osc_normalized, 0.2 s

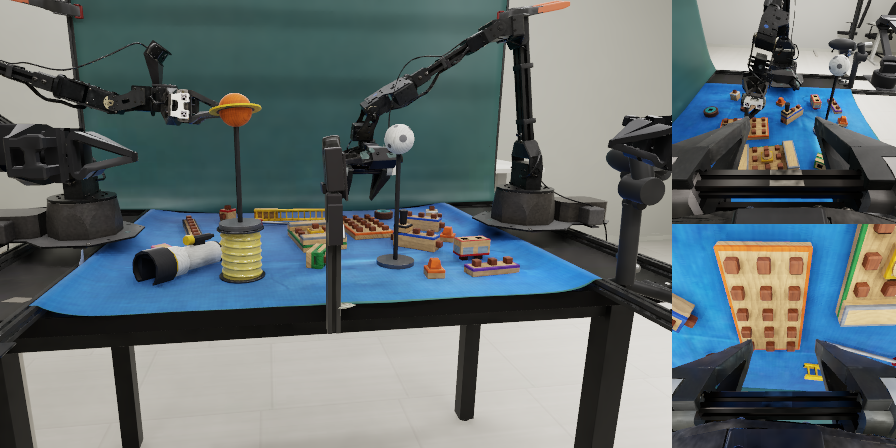R 100 -109 92, 25 5 -97, -16 99 1, 55. L -1 185 287, 0 -100 -5, -100 -1 4, 56. Camera -979 107 274, 96 -14 -22, -15 -99 0

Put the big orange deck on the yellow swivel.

[0.009, -0.033, -0.018, 0.000, 0.001, -0.008, -0.99, 0.000, 0.000, 0.000, 0.000, 0.000, 0.000, -1.00]
